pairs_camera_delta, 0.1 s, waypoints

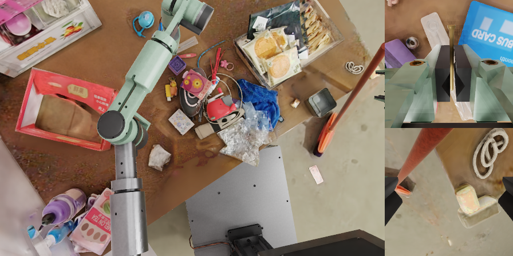R 648 -152 949, -13 -24 96, -13 -96 -26, 75. L -76 -276 926, -9 3 100, -14 -99 2, 4. Camera 960, 9 -2 -100

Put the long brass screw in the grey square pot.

R: rotation rx=+0.0 ry=+0.0 rz=+0.1 | L: position x=+1 y=+0 z=-19 rotation rx=-0.1 ry=+0.1 rz=-0.5 grip=-4
